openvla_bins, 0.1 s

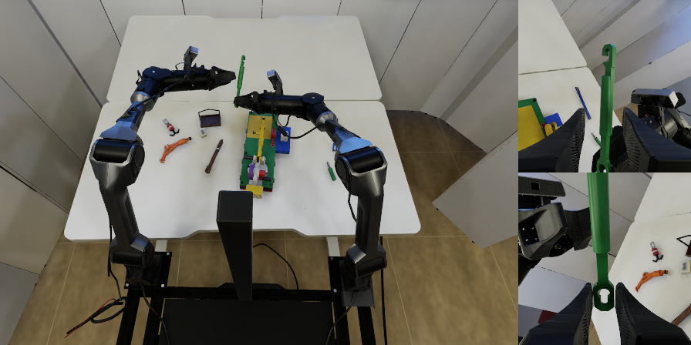R -57 -217 915, -95 -14 29, 28 7 96, 19. L -91 -286 905, 89 -19 42, 44 4 -90, 33. Camera 968, 2 -50 -87

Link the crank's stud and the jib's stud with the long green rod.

128 128 128 128 128 128 16 131 128 129 128 129 130 81
